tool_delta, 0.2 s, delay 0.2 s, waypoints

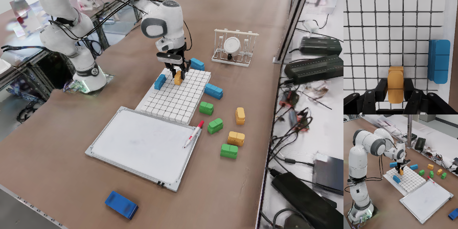R -31 652 824, 1 100 0, -92 1 40, 30. Camera 722, -8 76 65, 99 11 0

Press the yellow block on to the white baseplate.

R500499500500502499470
